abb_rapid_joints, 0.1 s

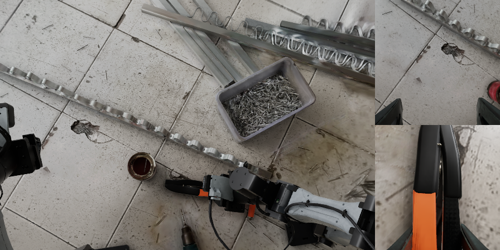R joints 56 83 20 14 -13 -14, 140 -35 15, 17 65 -74, 97 -26 0, 37. L joints 14 78 98 -84 6 11, 277 359 310, 46 0 -89, 2 -100 1, 66. Camera 109 42 1049, 21 -3 -98, -15 -99 0
T_ROB_R: MoveAbsJ [55.8,83.0,19.8,14.0,-13.1,-14.1], vmax, fine, tool0;
T_ROB_R: g_MoveTo 37.1;
T_ROB_L: MoveAbsJ [13.5,77.7,98.3,-83.9,6.1,10.9], vmax, fine, tool0;
T_ROB_L: g_MoveTo 66.0;

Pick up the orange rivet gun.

T_ROB_R: MoveAbsJ [55.8,83.1,19.8,14.2,-13.1,-14.1], vmax, fine, tool0;
T_ROB_R: g_MoveTo 51.9;
T_ROB_L: g_MoveTo 64.9;
